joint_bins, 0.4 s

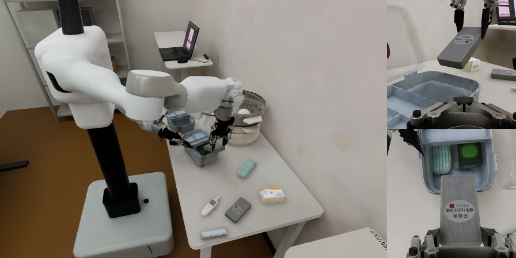R joints 32 42 -80 80 18 -15 -71, 525 -239 173, -4 12 -99, 96 27 -1, 57. L joints 60 -69 22 -93 -13 0 -11, 424 -126 98, 74 -64 -20, -65 -76 0, 0. Camera 268 -931 822, 16 79 -59, 98 -20 0

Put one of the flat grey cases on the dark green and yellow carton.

133 143 121 139 116 102 129 125 128 128 128 128 128 126 128 1
